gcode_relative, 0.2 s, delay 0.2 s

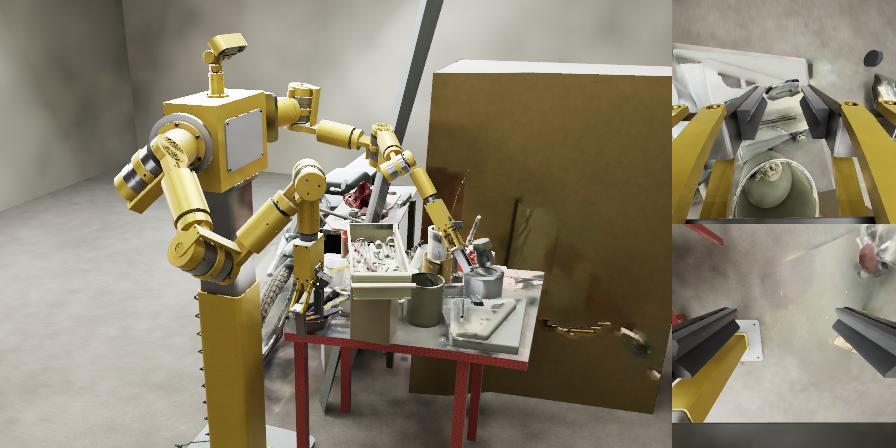R 431 -464 247, 0 1 -100, -1 -100 -1, 91. L 711 112 203, 57 -25 -79, -6 -96 26, 36. Camera 934 -1679 985, -32 88 -34, 94 34 0

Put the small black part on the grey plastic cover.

T2 G91 G1 X4.1 Y1.9 Z-34.8 A0.1 B-0.2 C-0.1 S30.2
